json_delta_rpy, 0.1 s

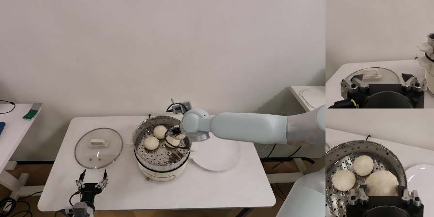R 546 -113 267, 48 12 -87, 24 -97 0, 65. L 413 272 165, 97 7 -24, 5 -100 -6, 90. Camera 13 -37 1001, 68 0 -73, -1 -100 0

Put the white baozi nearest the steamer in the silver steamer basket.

{"right": {"position": {"x": -9.4, "y": 14.0, "z": -1.8}, "rotation": {"roll": 0.0, "pitch": 0.0, "yaw": -1.2}, "grip": 0.56}}
